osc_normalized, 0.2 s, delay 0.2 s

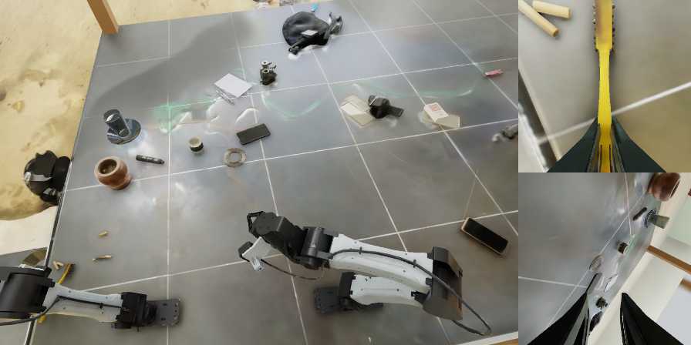R 199 -39 303, 65 50 -57, 20 62 76, 30. L 69 614 121, 31 -19 -93, -20 -97 14, 10. Camera -121 -50 1047, 54 -2 -84, -7 -100 -2

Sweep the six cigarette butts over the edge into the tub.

[0.000, 0.000, 0.000, 0.000, 0.000, 0.000, 0.39, 0.025, 0.102, 0.002, 0.004, -0.001, 0.001, 1.00]
